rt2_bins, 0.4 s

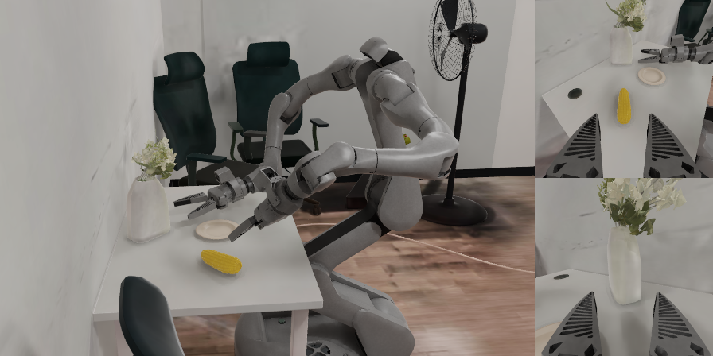R 650 -20 62, 90 39 -17, 40 -92 0, 118. L 459 385 161, 45 -55 -71, -78 -63 0, 99. Camera 566 1778 829, -11 -93 -34, -99 12 0

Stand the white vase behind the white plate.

0 101 116 138 128 128 128 0 128 128 128 128 128 128 42
